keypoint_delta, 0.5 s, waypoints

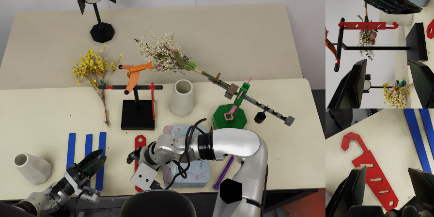R -80 794 221, -49 87 -5, -80 -43 41, 49. L -173 752 240, 71 1 70, -1 100 0, 49. Camera 864, 0 89 46, 100 1 0

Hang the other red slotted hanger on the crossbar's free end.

R453501489617503535599557480 L500500500500495500500504500
